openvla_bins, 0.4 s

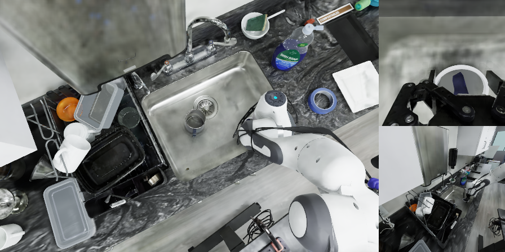R 299 27 1128, 6 35 94, -90 42 -10, 87. Camera 975, 0 -23 -97

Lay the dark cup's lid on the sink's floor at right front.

128 128 127 128 128 128 215
